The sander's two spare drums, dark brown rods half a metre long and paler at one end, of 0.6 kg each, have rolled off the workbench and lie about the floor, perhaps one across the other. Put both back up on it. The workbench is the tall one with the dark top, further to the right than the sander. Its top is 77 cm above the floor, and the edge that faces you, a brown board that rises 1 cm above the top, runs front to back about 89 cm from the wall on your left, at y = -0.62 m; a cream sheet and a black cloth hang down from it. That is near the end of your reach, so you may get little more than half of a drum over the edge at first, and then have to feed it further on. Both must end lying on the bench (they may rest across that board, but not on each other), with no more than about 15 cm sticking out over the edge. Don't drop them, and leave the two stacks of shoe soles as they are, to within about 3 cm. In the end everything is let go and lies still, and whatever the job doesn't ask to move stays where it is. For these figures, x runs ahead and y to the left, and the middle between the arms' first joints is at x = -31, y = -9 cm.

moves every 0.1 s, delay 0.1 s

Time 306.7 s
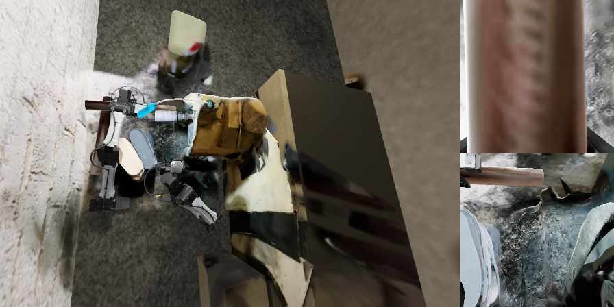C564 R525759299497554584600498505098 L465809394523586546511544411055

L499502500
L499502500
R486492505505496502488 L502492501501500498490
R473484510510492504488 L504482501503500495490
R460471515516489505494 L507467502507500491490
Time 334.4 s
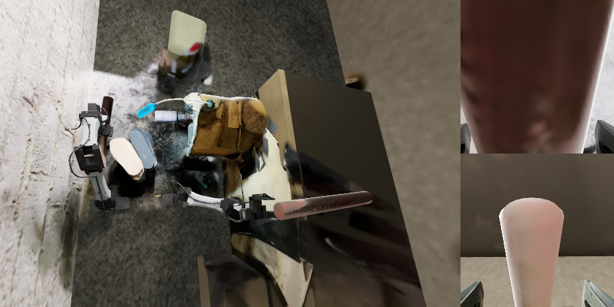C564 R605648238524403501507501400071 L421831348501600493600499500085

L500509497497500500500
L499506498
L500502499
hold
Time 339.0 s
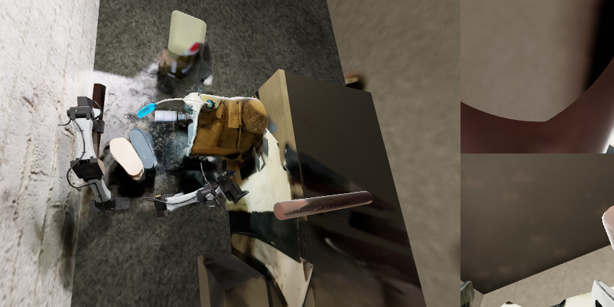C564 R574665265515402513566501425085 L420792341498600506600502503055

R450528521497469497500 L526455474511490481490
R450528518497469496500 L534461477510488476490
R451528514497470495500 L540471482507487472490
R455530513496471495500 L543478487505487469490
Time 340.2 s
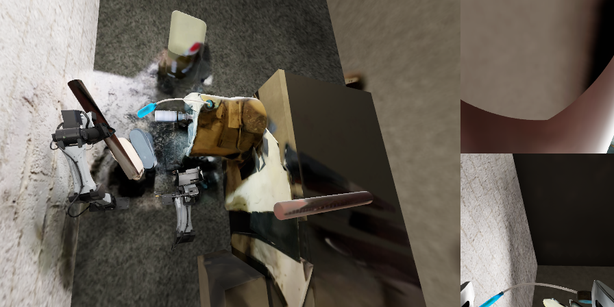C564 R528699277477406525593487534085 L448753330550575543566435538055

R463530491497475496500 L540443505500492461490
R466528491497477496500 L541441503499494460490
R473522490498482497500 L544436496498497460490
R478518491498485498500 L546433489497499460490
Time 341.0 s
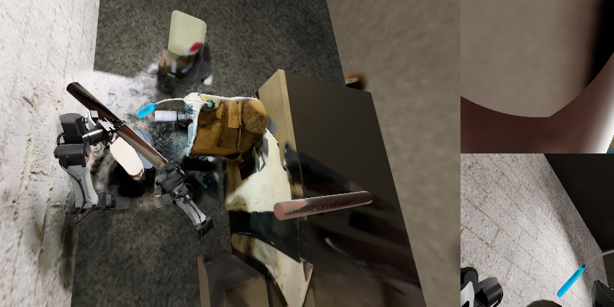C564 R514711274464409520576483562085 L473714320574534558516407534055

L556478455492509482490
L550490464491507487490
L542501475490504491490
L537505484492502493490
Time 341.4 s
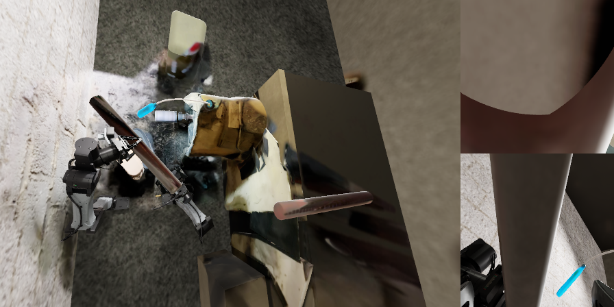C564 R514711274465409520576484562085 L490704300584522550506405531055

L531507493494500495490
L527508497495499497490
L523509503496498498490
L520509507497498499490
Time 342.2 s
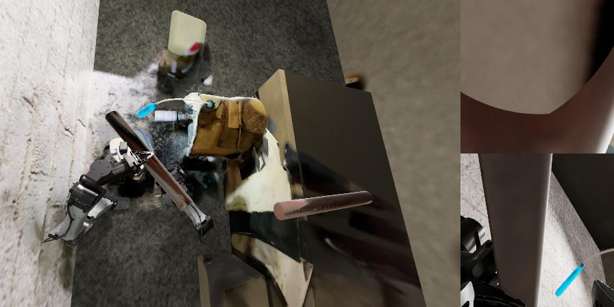C564 R514711274465409521577485562085 L498703292585517550500405532055

L513511517
L514511516498502502490
L513510515
L509510510
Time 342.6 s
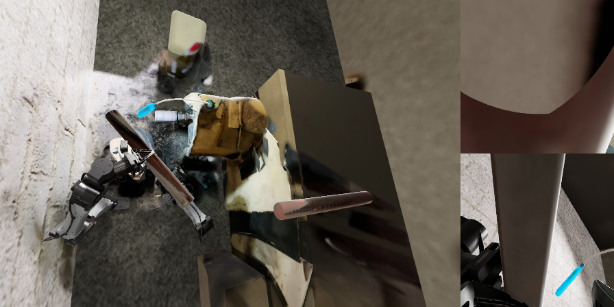C564 R514711274465409521577485562085 L500704295585519550501406534055

L505505504
L502499499
L500496497502501499490
L500497497
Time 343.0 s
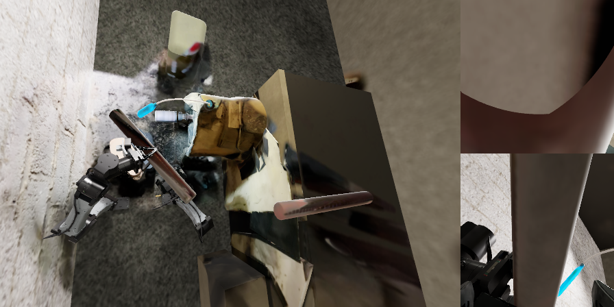C564 R514711274465409521577485562085 L501706297585520549502406535055

L499498497
L499499497
L499499498
L499499498
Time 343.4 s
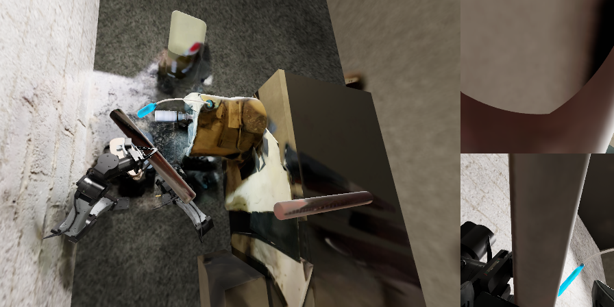C564 R514711274465409521577485562085 L501706296585520549502406535055

L499498498
L499499498
hold
hold
hold
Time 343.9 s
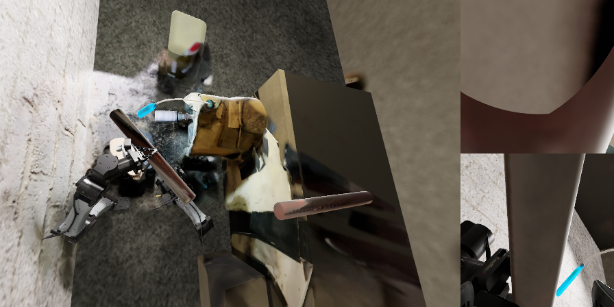C564 R514711274465409521577485562085 L501705295585519549502406534055

hold
hold
L500501502
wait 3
R498492502500498500500
R495483505500496501500
R493471506500496502500
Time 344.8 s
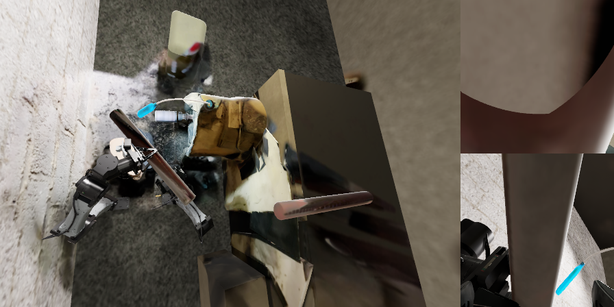C564 R513711276464409522576485564085 L501705295585519549502406534055

R493460503502496503500
R496459500503497504500
R496463501502499503500
R498470501
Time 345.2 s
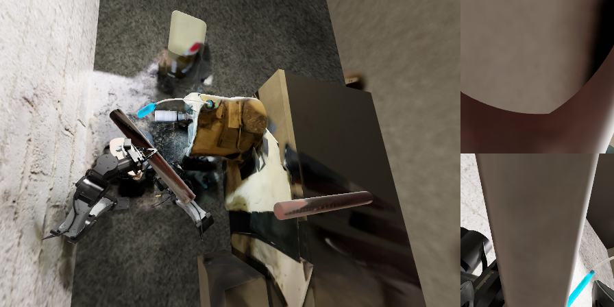C564 R509701278464409520573485567085 L501705295585519549502406534055

R500473499502501503500
R503480498502502503500
R504485498501502502500
R506489497501502502500
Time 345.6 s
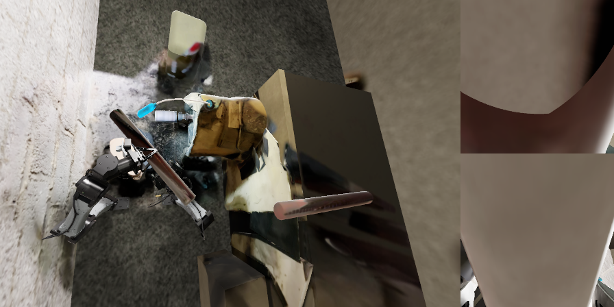C564 R507697279463409520572486568085 L501705295585519549502406534055

R507488495502502503500
R508488494502502503500
R508488495502502503500
R507490496502502503500
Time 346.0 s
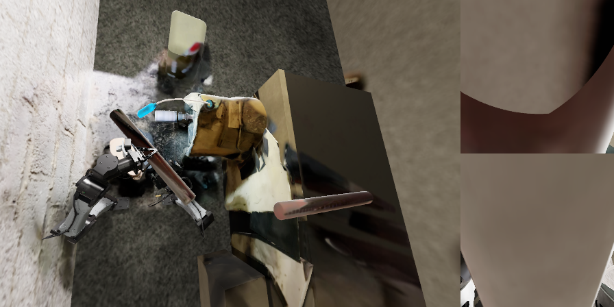C564 R507696279464409520573486567085 L501706296585520549502406535055

R505494496
R503497498
R502498498
R501498498
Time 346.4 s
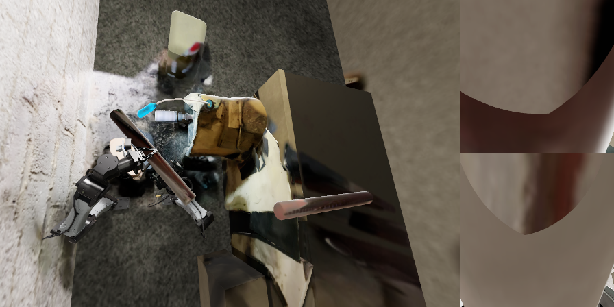C564 R508695278466408519574487566085 L501706296585520549502406535055

R501499498
hold
hold
R499501501500499499460
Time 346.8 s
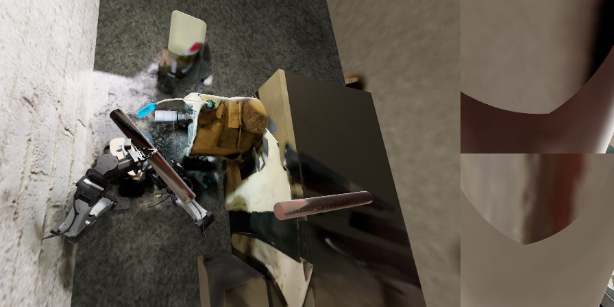C564 R509694278466408519574487566085 L501706296585520549502406535055

R499501501500499499460
R499501501500499499460
R498501500500499499460
R498501500500499499460
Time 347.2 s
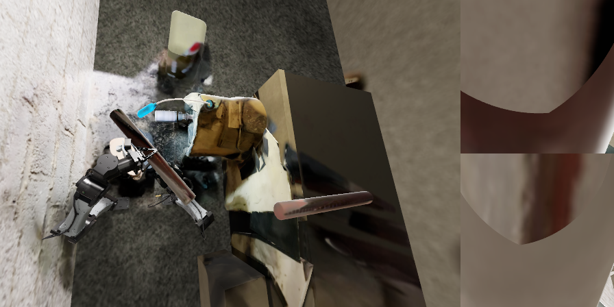C564 R509694278467408519574487566055 L501706296585520548502406535055

R498501500500499499460
L500500500500500500522
L500499500500500500522
L500500500500500500518
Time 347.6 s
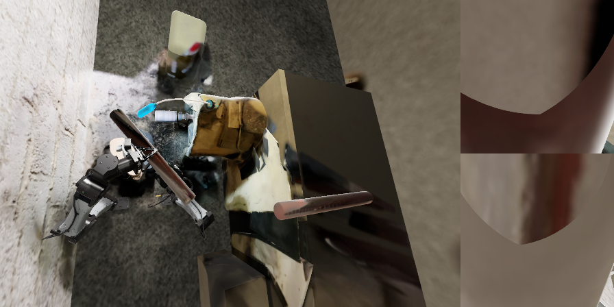C564 R507695279464409520573486567055 L501704296585517549501405532075

R503499497 L500505499
R503498497 L500504500
R503498497 L500504500
R503499498 L486501492
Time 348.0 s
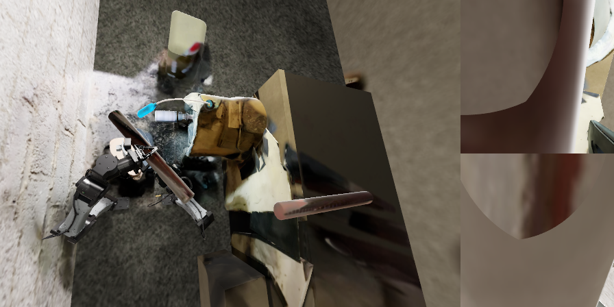C564 R507695279464409520572486567055 L501704296585518549501406533076

R503499499 L472498485
R503499499 L462492478
R504498499 L461488472502503499500
R503499499 L469490474502506500500
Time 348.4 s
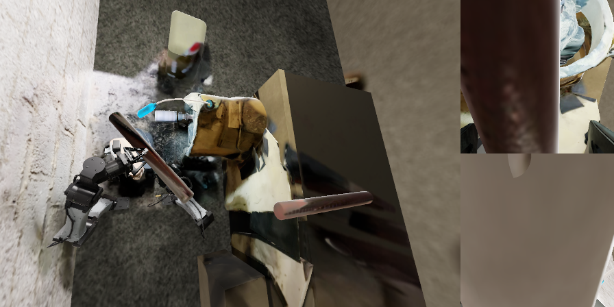C564 R507695279463409520572486568055 L488703291582520554499407536076

R503499500 L479493478502508500500
R503499500 L489494483503510499500
R502499500 L494496491502510499500
R505490497501499503490 L498498498501508499500
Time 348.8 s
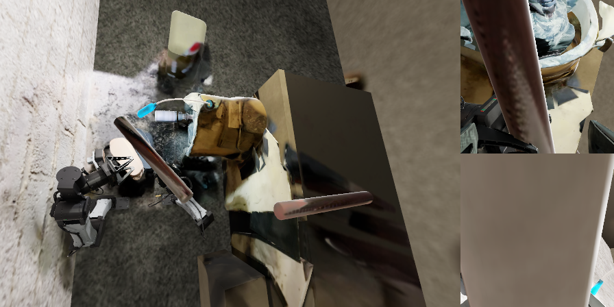C564 R507695279464409520572486568055 L480700282583519553500406534076

R507481494503498504490 L501498502502507499500
R511468489506496507490 L502501502501505499500
R515454484509494509490 L501502502499503499500
R521442477512495510490 L500503504
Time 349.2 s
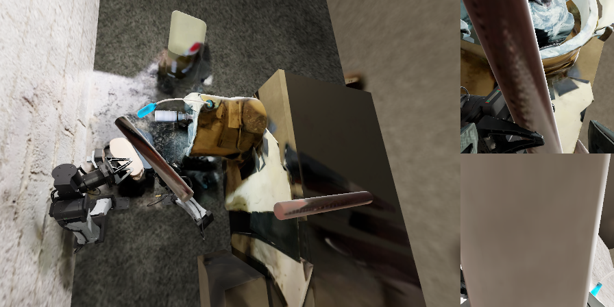C564 R509688278468407516572487568055 L481699282585517549501405531076

R524437474514496511490 L500504505
R527434472516501510490 L500504505
R527433475516505508490 L499504506
R527437477515512507490 L499503505
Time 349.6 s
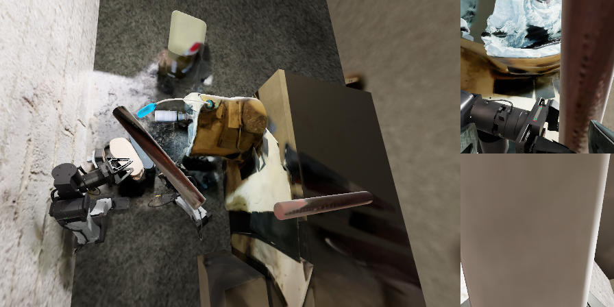C564 R519667271481402501577486562055 L481699282586517548501405531076

R526441480514516506490 L499503504
R523451486511520504490 L500502502
R522458491508524504490
R520466498505525503490
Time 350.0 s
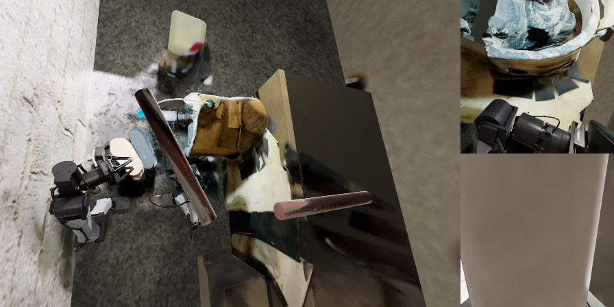C564 R529651263488401489591484539055 L480700283586517548501405532076

R519469503503526503490
R519473510500525504490
R520476514499525505490
R522478514499525506490
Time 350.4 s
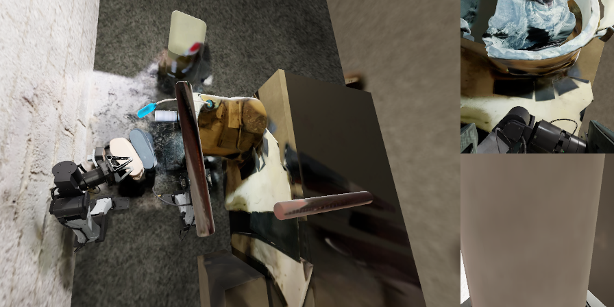C564 R534643262488402487598487512055 L480700283586517548501405532076

R524479515498525506490
R525480516497525506490
R526481518497525506490
R528482520497525506490
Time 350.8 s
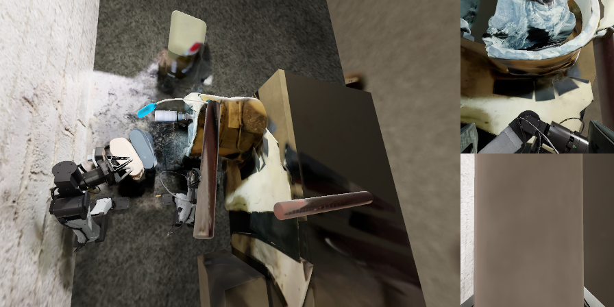C564 R541637262490401487598492481055 L480700283586517548501405533076

R530483522496525506490
R534484524495526507490
R536485523495526507490
R537485518497525507490
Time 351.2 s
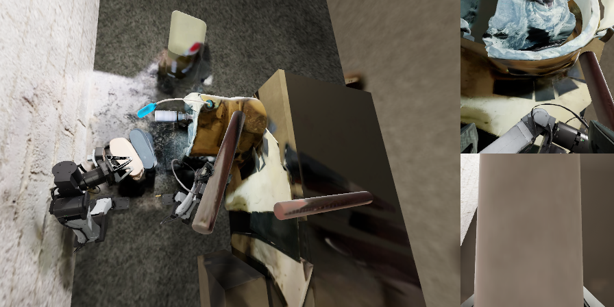C564 R550631266492401491587497451055 L480700283586517548501406533076

R537485515497525506490
R536485509498525505490
R535486505499526505490
R536487503498526504490
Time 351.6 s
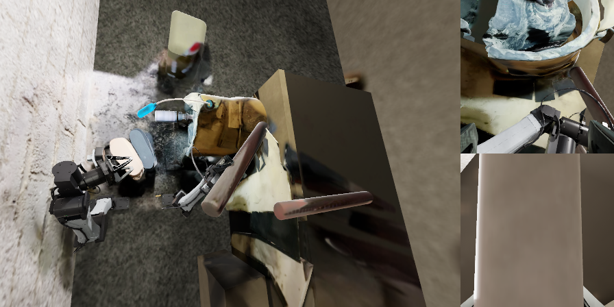C564 R562626269495400493569502427055 L480700283586517549501406533076

R539489503497526505490
R550494507496535507490
R564498514495542510490
R588503524492546515490
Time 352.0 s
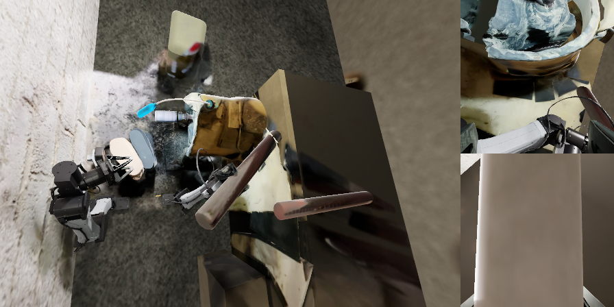C564 R556621258486402487561502421055 L480700283586517549501406533076

R612506531491550521490
R639512536490551526490
R667518540490551530490
R690524545490546535490
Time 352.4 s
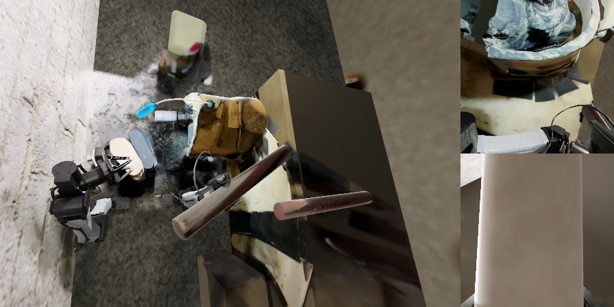C564 R547619250473405485544502410055 L480700283586517549501406533076

R500500500500500500490
R500500500500500500490
R502497504
R510498507498501504490
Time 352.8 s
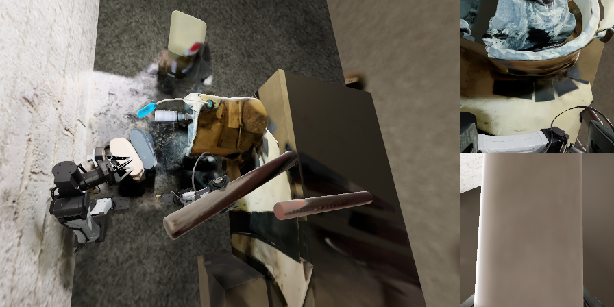C564 R545620249469406483541503409055 L480700283586517549501406533076

R513497508497500505490
R514497508497500505490
R515497509496499505490
R517497509496499505490
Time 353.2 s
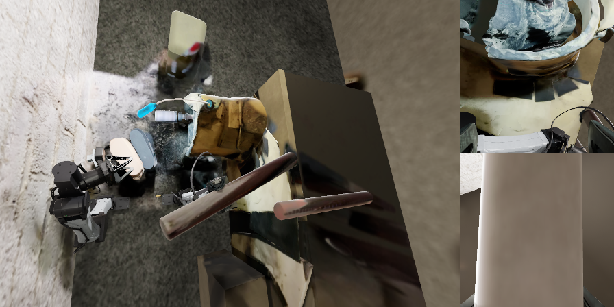C564 R544620248469407483540504408055 L480700283586517549501406533076

R517497510496499505490
R516497509496499505490
R513498508497499504490
R508499505
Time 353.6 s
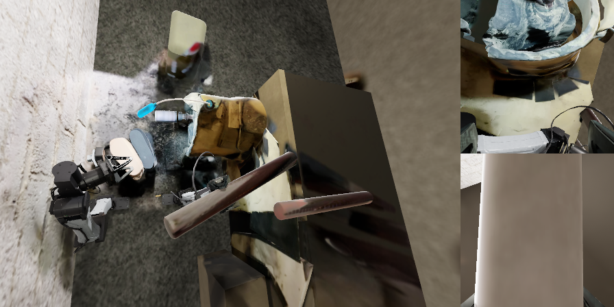C564 R546620249472405484540504409055 L480700283586517549501406533076

R506499504
R505499503
R506500503
R506500503
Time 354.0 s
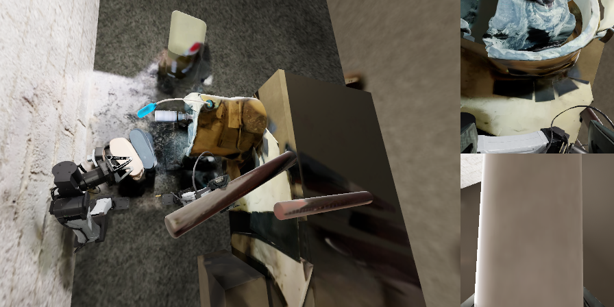C564 R546620250472405485541503409055 L480700283586517549501406533076

R504500502
R501501500501500498490
R498503500502500496490
R493506498503500493490
R488509496505501491490
R488512495506501489490
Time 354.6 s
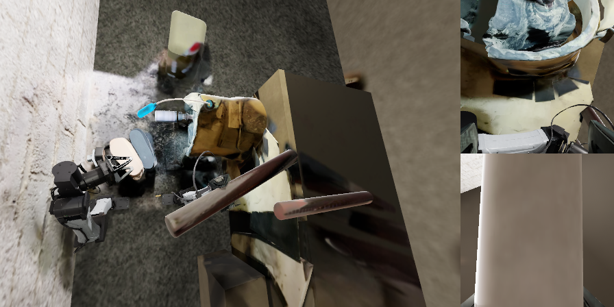C564 R546622250467407482542503409055 L480700283586517549501406533076

R489513495507502489490
R487515494508502489490
R484516492509501488490
R481518490509501488490
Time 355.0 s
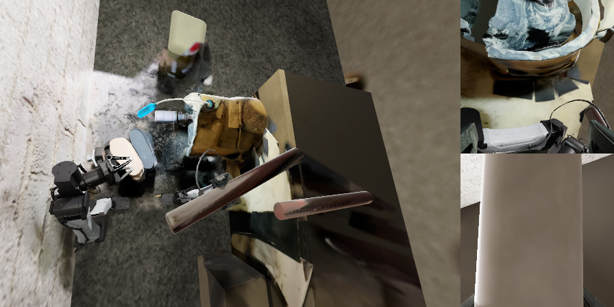C564 R546625250459412477542504409055 L480700283586517549501406533076

R482517490509502488490
R485513491507501492490
R489511493506501493490
R491510493505500494490
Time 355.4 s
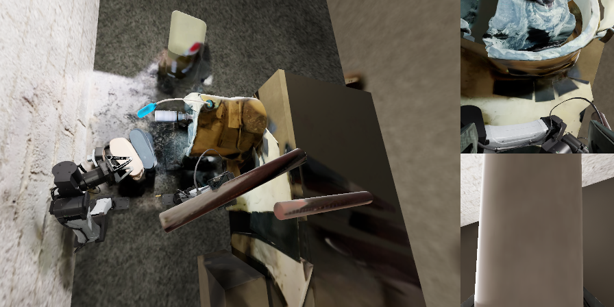C564 R543630249450418472540507409055 L480700283586517549501406533076

R491511493505500494490
R491509493505500495490
R492509493505500495490
R493509493505500495490
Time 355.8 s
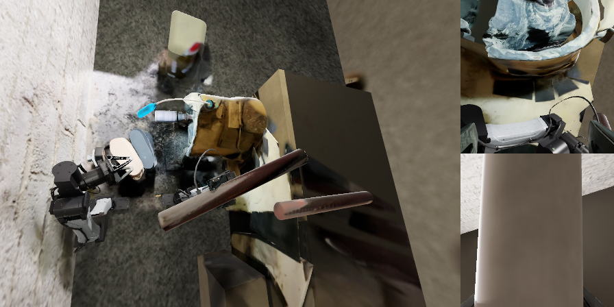C564 R543633249446422470540507409055 L480700283586517549501406533076

R493509492505499495490
R493506493504499496490
R491504492504499497490
R490504492503499497490
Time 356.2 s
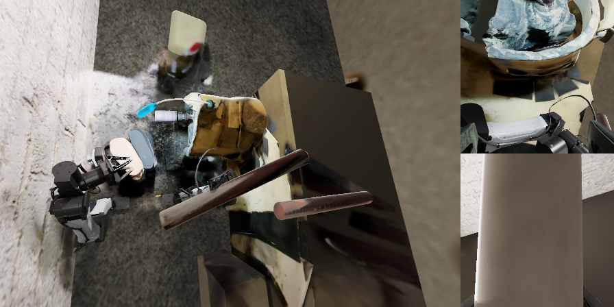C564 R543634249444423469540508409055 L480700283586517549501406533076

R491503492503499498490
R491503493503499498490
R491502493502500498490
R491502494
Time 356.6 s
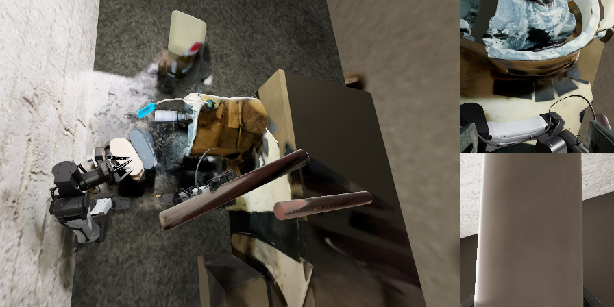C564 R543634248444424467541510409055 L480700283586517549501406533076

R492501495
R493501497
R496500499
hold
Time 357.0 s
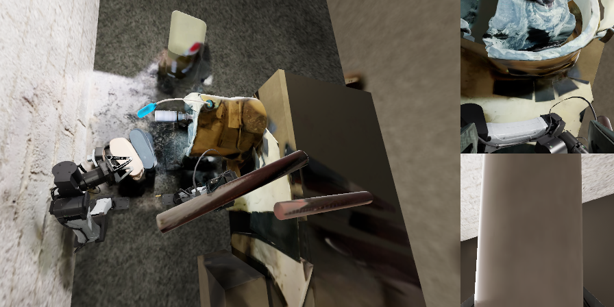C564 R540635246443425466541510410055 L480700283586517549501406533076

R502500502
R505499503
R505499503
R505499503
R505499503
R504499503
R504499502
R504499502
R505499502
R505499502
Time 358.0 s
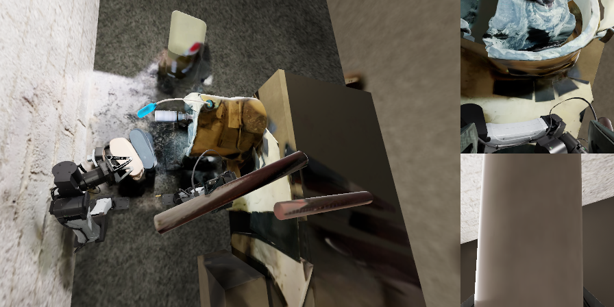C564 R540635246443426466541510409055 L480700283586517549501406533076

R504499502
R502500501
hold
R497501498
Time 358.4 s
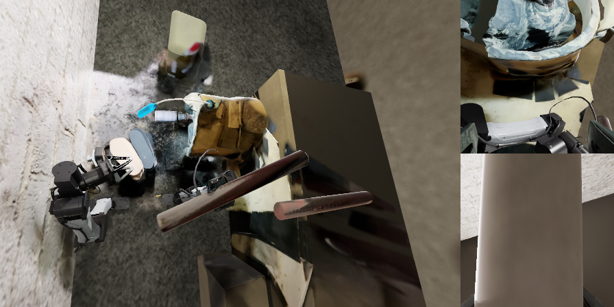C564 R542634247444424466541510409055 L480700283586517549501406533076

R493501497
R493501497
R493501497
R496503498499500497490
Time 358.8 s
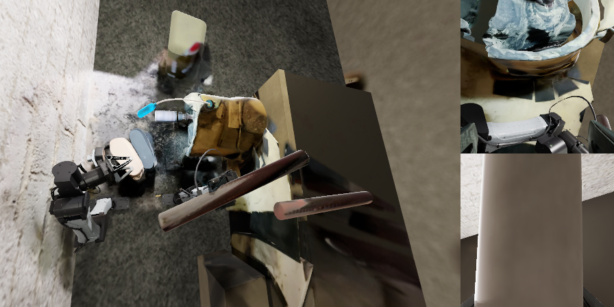C564 R542634247444424466541510409055 L480700283586517549501406533076

R502504500497501496490
R509506501495503496490
R516507502493503495490
R529504504492505499490
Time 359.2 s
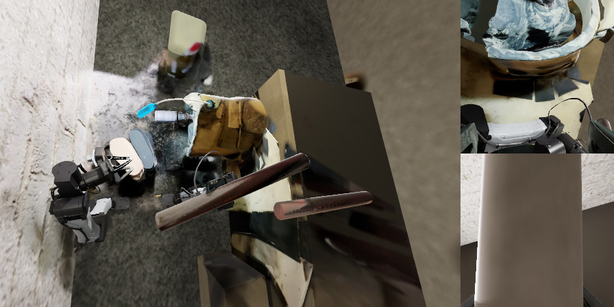C564 R540636246437427473536504407055 L480700283586517549501406533076

R542502505491505504490
R548495507494506511490
R544490507497505514490
R536485508499506516490
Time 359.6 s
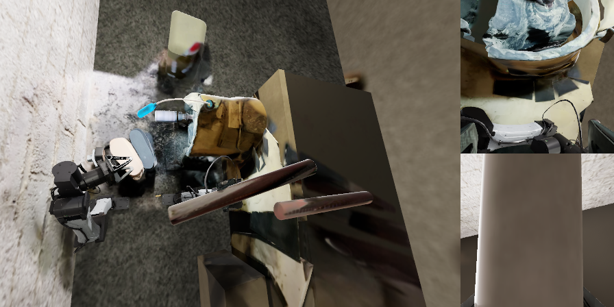C564 R554635249442420483529499404055 L480700283586517549501406533076

R527485509499507515490
R524485510499508515490
R520485511499509515490
R525486513499509517490
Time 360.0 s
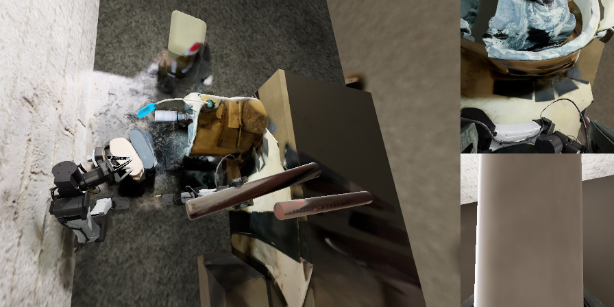C564 R562630251455411488525501403055 L480700283586517549501406533076

R533489515498509518490
R540492516498509519490
R543494517498508520490
R545496517498508520490
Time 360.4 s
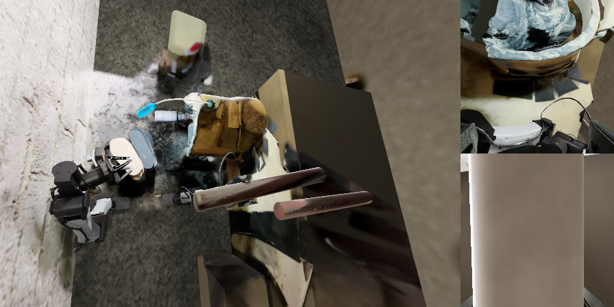C564 R570626255472404492519502402055 L480700283586517549501406533076

R544498516497507520490
R545500516497507520490
R548502516498506520490
R554505516498506519490
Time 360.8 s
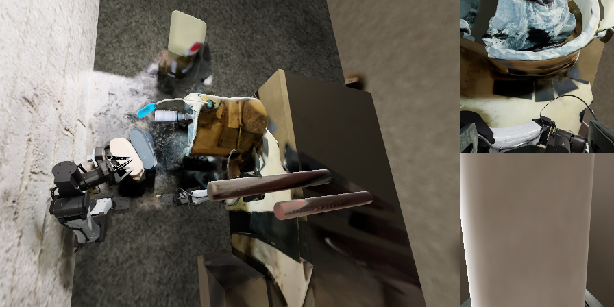C564 R580625260492400498512501401054 L480700283586517549501406533076

R561507515499506519490
R565508514499505517490
R568510512500504514490
R566511510501503511490
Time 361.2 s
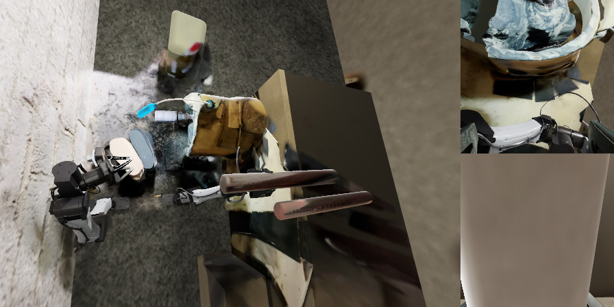C564 R590625263502400501508500400054 L480700283586517549501406533076

R566512508501502510490
R562512506501502510490
R555512503501501508490
R542511500502501505490
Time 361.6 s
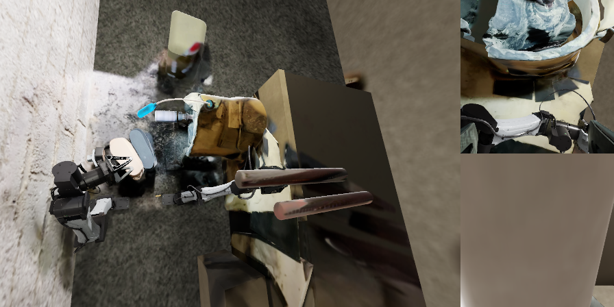C564 R606627267510400502507498400054 L480700283586517549501406533076

R529508498503501503490
R517505497503500502490
R514505497
R513505498
